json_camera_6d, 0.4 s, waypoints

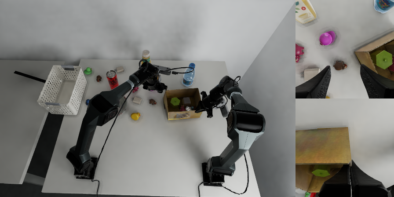R 263 63 952, -42 52 74, 7 84 -54, 3. L 40 -47 989, 17 30 94, 94 24 -25, 59. Camera 939, -1 -52 -85
{"right": {"position": [0.263, 0.063, 0.952], "rotation": [0.904, 0.176, 0.390, 0.071, 0.837, -0.543], "gripper": 0.003}, "left": {"position": [0.040, -0.047, 0.989], "rotation": [0.306, -0.921, 0.242, 0.936, 0.245, -0.253], "gripper": 0.059}}

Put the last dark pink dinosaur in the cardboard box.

{"right": {"position": [0.262, 0.065, 0.950], "rotation": [0.902, 0.180, 0.393, 0.074, 0.832, -0.550], "gripper": 0.000}, "left": {"position": [-0.066, -0.081, 1.051], "rotation": [0.421, -0.880, 0.220, 0.898, 0.368, -0.242], "gripper": 0.059}}
